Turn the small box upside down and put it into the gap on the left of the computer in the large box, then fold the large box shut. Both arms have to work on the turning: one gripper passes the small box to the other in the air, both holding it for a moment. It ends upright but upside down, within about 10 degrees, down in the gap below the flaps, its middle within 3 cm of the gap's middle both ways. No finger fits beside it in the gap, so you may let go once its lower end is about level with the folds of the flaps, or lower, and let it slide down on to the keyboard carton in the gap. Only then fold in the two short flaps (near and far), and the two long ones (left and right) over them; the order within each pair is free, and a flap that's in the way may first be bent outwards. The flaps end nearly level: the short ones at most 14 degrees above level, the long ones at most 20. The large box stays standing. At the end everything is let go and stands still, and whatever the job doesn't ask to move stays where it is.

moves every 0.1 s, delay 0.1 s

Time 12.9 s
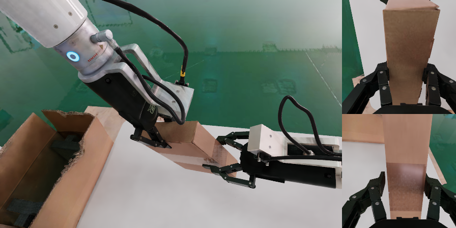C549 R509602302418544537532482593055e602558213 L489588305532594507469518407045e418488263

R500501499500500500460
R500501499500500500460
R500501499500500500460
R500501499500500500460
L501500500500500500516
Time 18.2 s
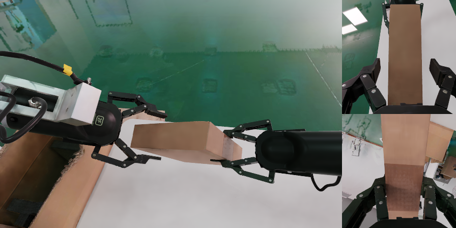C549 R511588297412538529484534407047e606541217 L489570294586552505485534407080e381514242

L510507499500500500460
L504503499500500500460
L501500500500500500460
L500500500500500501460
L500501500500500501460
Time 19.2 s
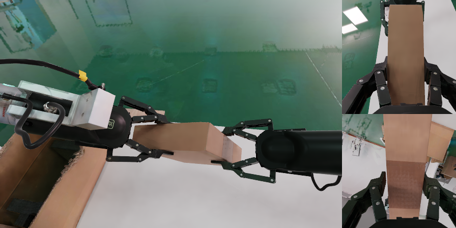C549 R511588298412538530484534408059e606541217 L492573294585552505485534407052e381515243

R500502499
R500502499
hold
R501500499500500500534 L491497503
R502500499500500500534 L482496505
R503499498500500500523 L474493509500496500490
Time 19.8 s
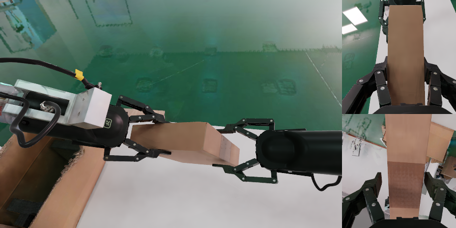C549 R511588297413538530484534407079e606541217 L490572295585552505484534407052e381515242

R504498499500500500506 L469490509500493500490
R503498500 L472493509500493500490
R503498500 L471493509500491500490
R503498499 L468490509500489500490
R504497500 L465489510501488500490
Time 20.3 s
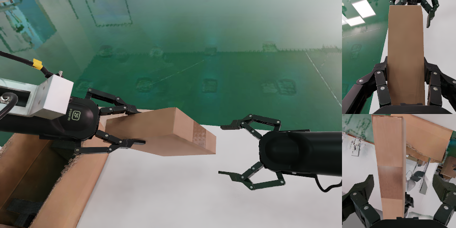C549 R513588297413539529484534407094e607541217 L478568299584552513494534406052e377515236

R503498500 L479493506501493500490
R503498500 L478493506501493500490
R504498499 L471491507500490500490
R505497500 L464490510501488500490
R503497500 L479494505501493501490
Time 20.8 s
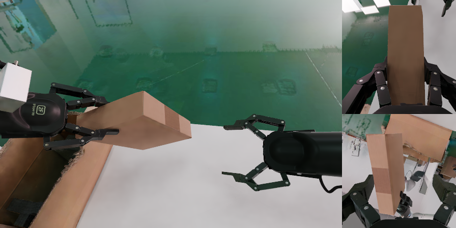C549 R514587296413539529484534407094e607540216 L462563304580552530513534407052e372519225

R503497500 L478495505500493501490
R503497499 L470493507500490500490
R505497499 L463491511500487500490
R503498500 L478495505500493500490
R503498500 L479495505501493500490
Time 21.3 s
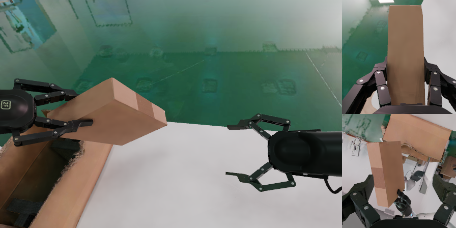C549 R516586295413539529484534407094e608540216 L449560308574553542527533410052e370524218

R503497500 L470494507500489500490
R505497500 L463493509500487501490
R504497500 L463494508500488501490
R504498500 L464495508500488501490
R503497500 L464496508499487500490e499502489
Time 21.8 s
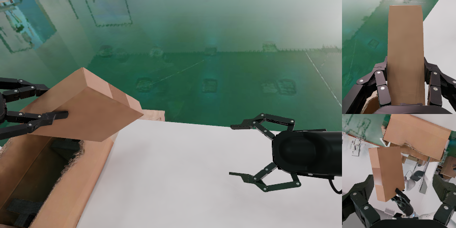C549 R518586295413539529484534407094e608539215 L433557312564554555545533417052e369528213

R503498500e501494500 L463496507499488500490e499499489
R503498500 L462500506498487501490
R504499500 L462500506498487501490
R503498500 L463500506498488501490
R502499499 L462500506498488500490
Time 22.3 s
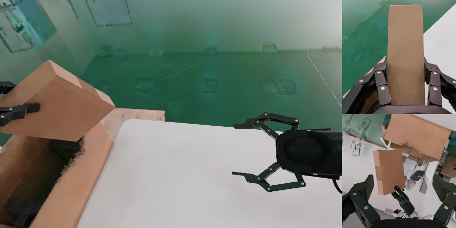C549 R519585295413538530484534407094e608538215 L417555315551556566560531427052e369529210

R502499500 L462500506498488500490
R503500500 L462501505498487500490
R502499500 L462502505498487501490e499495492
L462504504497488501490e499493492
L461507503496488501490
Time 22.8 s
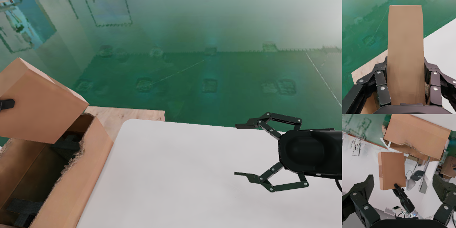C549 R520585295413538530484534408094e609538215 L398555319535558573575529441052e369529208

L461508503496488500490
L463508503497488500490
L478505502498493500490
L477505501498493501490
L469509501496490500490e499492497
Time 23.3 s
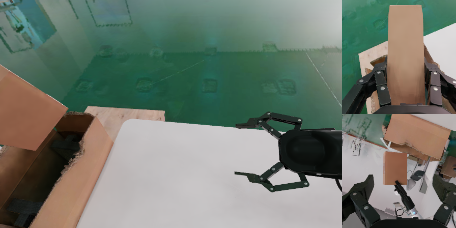C549 R520584295413538530484534408094e609537215 L380559321520563575586525455052e368527208

L463513501495488500490e499491497
L477509501497493500490
L479512499497494501490
L474517500495492500490
L467523498494490500490
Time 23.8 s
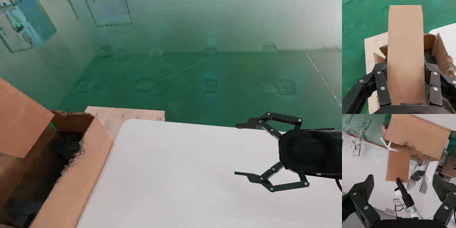C549 R520584295413538530484534408094e609537215 L367564321509568573592523467052e368524208

L482514499496495500490
L484516499496496500490
L481524498494494499490e500495504
L476531495493493499490
L485519497496496499490
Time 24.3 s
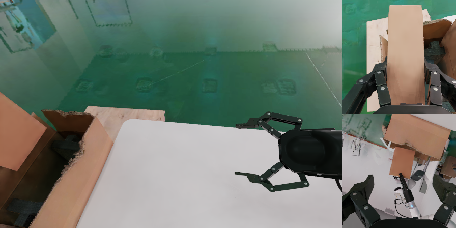C549 R520584295413538530484534408094e609537215 L356575321502575567595519476052e369523211

L490517498496497499490
L489521498495497499490
L487523497494497500490
L489518498496497500490
L494513498497498500490
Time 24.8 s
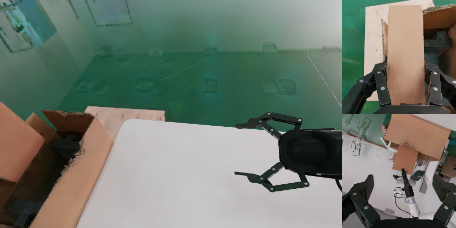C549 R520584295413538530484534408094e609537215 L350585320500580560597515480052e369522215

L495510498498498500490
L495510498498499500490
L495510498498499499490
L496508498498499499490
L496508498
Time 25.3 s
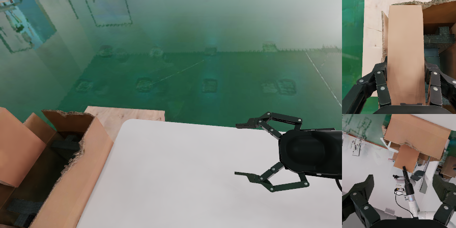C549 R520584295413538530484534408094e609537215 L348590319499582558597514482052e370522217

L495508498498499500490
L495508498
L498505498498499500490
L498502498
hold
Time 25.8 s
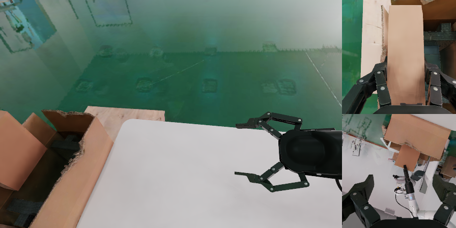C549 R520584295413538530484534408094e609537215 L347593318499583556598513483052e370523218

hold
L498501499
L498501499
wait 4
L499510501
L498520502
L496529500
L494533501500500501490
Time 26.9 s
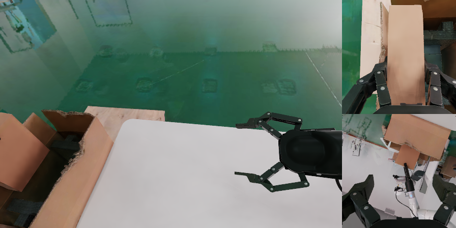C549 R520584295413538530484534408094e609537215 L347599319499583555598513483052e370522218

L495527500
L496527501
L495531502
L494528500
L495528501
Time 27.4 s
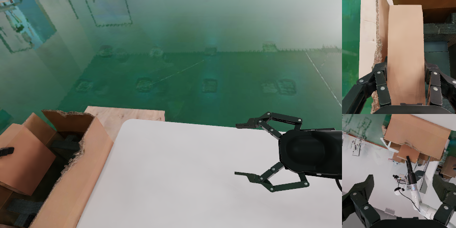C549 R520584295413538530484534408094e609537215 L344614320498584555597514482052e370522216

L495532502
L496525500
L496524501
L495528501
L496529499
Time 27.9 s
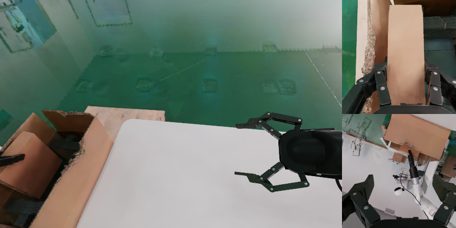C549 R520584295413538530484534408094e609537215 L343628321499583555597513482052e371524221

L496526499
L496521499
L496518499
L496509499501499500514
L496503499501499500514
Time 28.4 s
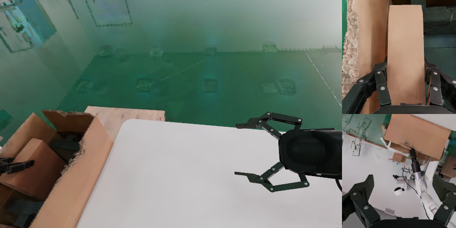C549 R520584295413538530484534408094e609537215 L343639321499583555598513482052e372528226

L496499499500499500512
L498500498
hold
hold
hold
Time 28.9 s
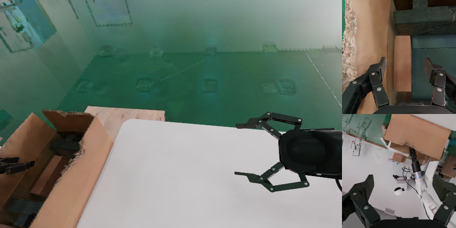C549 R520584295413538530484534408094e609537215 L342640321499583556598513483064e372528226

L504494504499499500500
L509487510498497500500
L515478518497497501500
L509482514498499502500
L512478518498499503500
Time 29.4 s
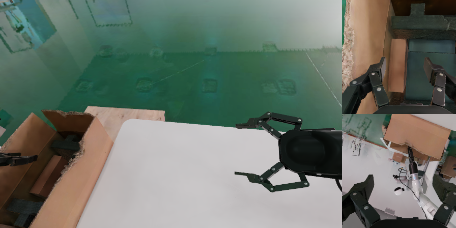C549 R520584295413538530484534408094e609537215 L346635325496585553599512488064e373526227

L522471523495495501486
L530461534494496502486
L528462532494496502476
L527464530495496502484
L521472523496496501476
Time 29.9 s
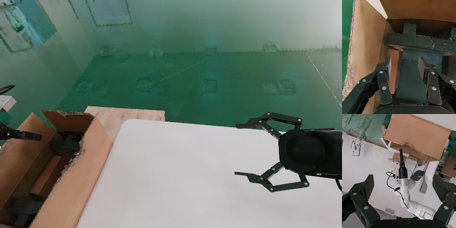C549 R520584295413538530484534408094e609537215 L357619337490589544599513497043e379523240

L518478519497498501483
L508489508498498500490
L504496504
hold
hold
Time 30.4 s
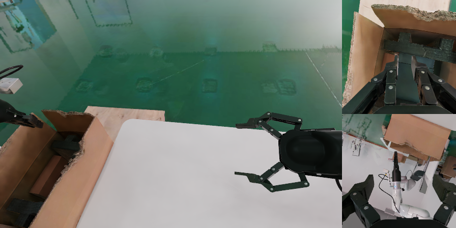C549 R520584295413538530484534408094e609537215 L362612342487591540599514500023e387518251

hold
L505500512503501501478
L509500525505501503478
L510501532506502504488
L511501534506502504500
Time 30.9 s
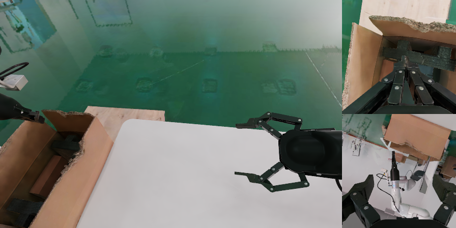C549 R520584295413538530484534408094e609537215 L365612349486588545599516500000e388520252

L511501533506502504500
L512501534507502504500
L512502535507502504500
L511502534506502505500
L507501523504501503500
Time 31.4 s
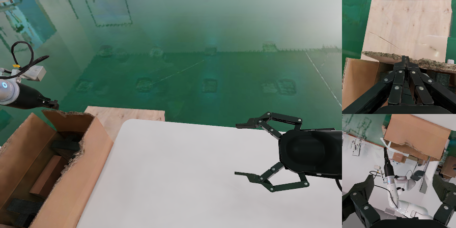C549 R520584295413538530484534408094e609537215 L371612367482581555598522500000e392523256

L507508522505502503500
L506514527507502504500
L509514522505502504500
L506520514504502504500
L502529511504502505500
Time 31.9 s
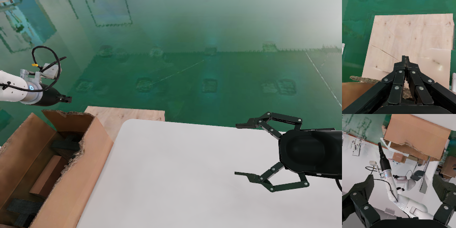C549 R520584295413538530484534408094e609537215 L375617379479574564596527500000e397529260

L502530506502502504500
L502524498
L498523490499500500500
L494516476494499498500
L492506467491497495500
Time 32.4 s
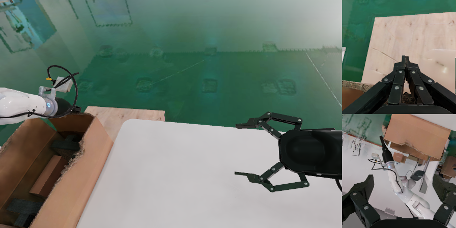C549 R520584295413538530484534408094e609537215 L376630378478573564595530499000e398536260

L492501473493497495500
L493502472493497495500
L494503466491497494500
L492503463490497494500
L493502477494497496500
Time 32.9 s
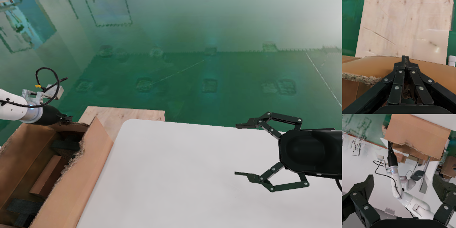C549 R520584295413538530484534408094e609537215 L373633362483584551598521498000e393532257

L494506478496498496500
L495511471494499496500
L491514464492497496500
L492519468494498497500
L493524470495499497500
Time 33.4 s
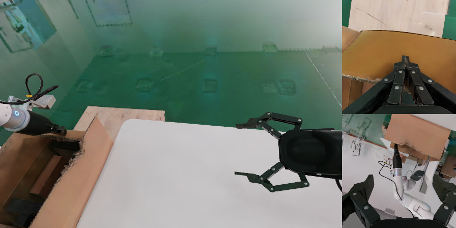C549 R520584295413538530484534408094e609537215 L371637348488590542599514499000e390531254

L493521476496499498500
L495523485
L496528488
L497525491
L498518495
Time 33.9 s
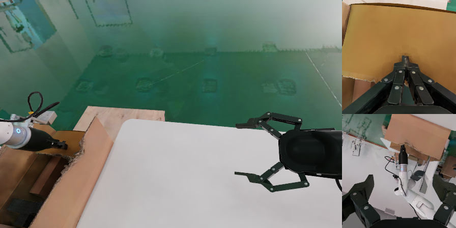C549 R520584295413538530484534408094e609537215 L369650339490592538599512499000e388535250

L498502489499498499500
L497490480499497498500
L490478468499495498500
L487473460498493497500
L485469456498492496500
